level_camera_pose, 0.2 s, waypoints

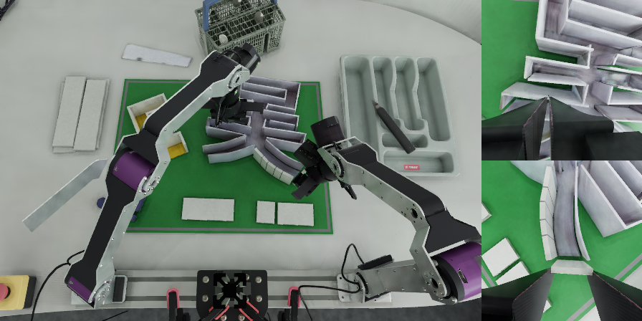R 174 809 265, -19 96 18, 69 0 73, 44. L -20 789 412, 6 100 8, 100 -5 -7, 0. Camera 861, 1 94 35, 100 -1 0
R543702316481596518569500573044 L495697353506600508600495493000

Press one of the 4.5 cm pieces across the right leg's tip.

R543703316481596518568500573000 L494701352504600505600496493000
